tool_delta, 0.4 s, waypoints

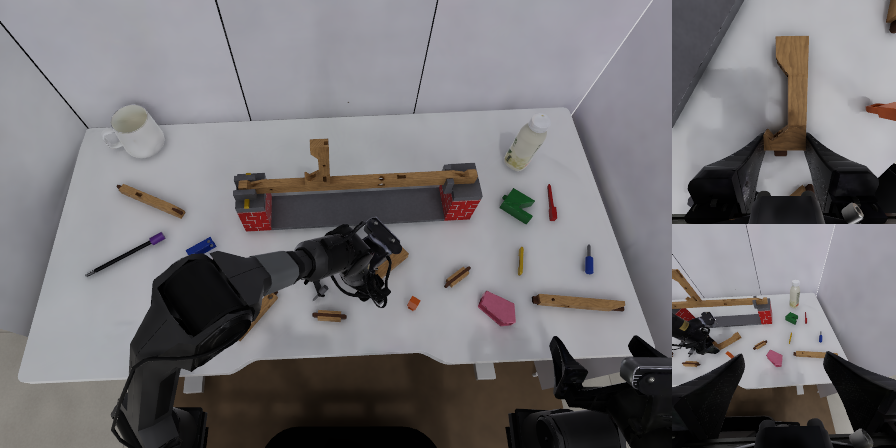R 336 585 104, -2 51 86, 100 2 1, 100. L 34 817 280, 12 99 12, 64 1 -77, 48. Camera 834, -2 90 44, 100 2 0

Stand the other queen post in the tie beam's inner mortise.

R500500500 L513496446505507505457
